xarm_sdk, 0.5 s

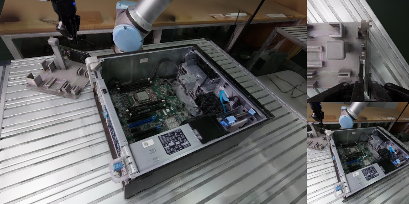R 44 -257 130, 1 0 -100, -82 57 -1, 8. Camera 718 -260 499, -55 37 -75, 42 90 14
arm.set_servo_cartesian([44.5, -256.7, 130.1, -179.6, 0.1, -125.1])
arm.set_gripper_position(76)

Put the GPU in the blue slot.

arm.set_servo_cartesian([44.1, -257.6, 128.0, -179.6, 0.0, -125.2])
arm.set_gripper_position(81)
